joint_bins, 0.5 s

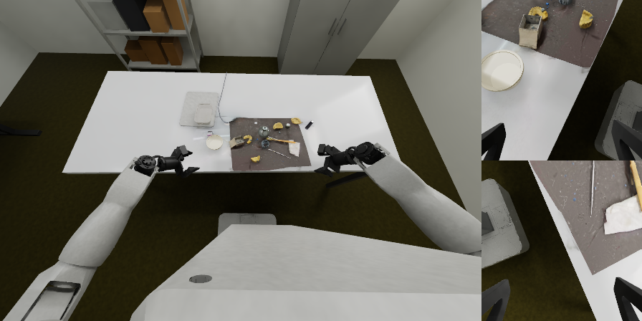R joints 11 -58 15 108 -2 -32 54, 412 -318 196, 15 39 -91, 93 -37 -1, 89. L joints -23 46 -1 -105 10 15 50, 411 294 197, 35 -65 -67, -88 -47 0, 89. Torso joints -106. Base. Head 0 69. Camera 159 62 893, 35 0 -94, 2 -100 0

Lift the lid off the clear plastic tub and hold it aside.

128 128 128 128 128 128 128 252 128 128 128 128 128 128 128 253 128 148 132 128 128 128
